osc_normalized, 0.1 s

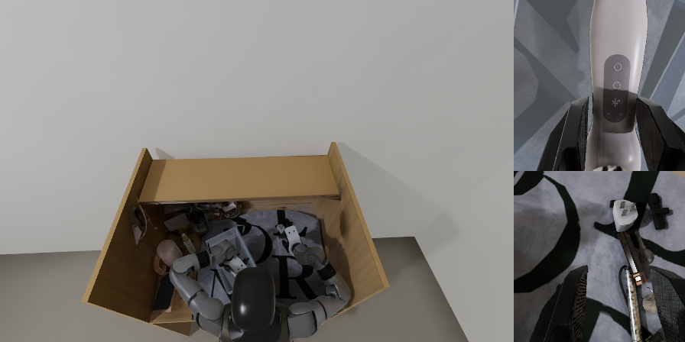R 331 -132 141, 66 24 -71, 38 -92 4, 40. L 222 116 57, -15 -7 -99, -77 64 7, 30. Camera -92 -8 1129, 64 2 -77, 3 -100 0

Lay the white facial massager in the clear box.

[-0.003, 0.005, -0.002, 0.000, 0.000, 0.000, 0.03, 0.002, 0.004, -0.034, 0.000, 0.000, 0.000, 1.00]
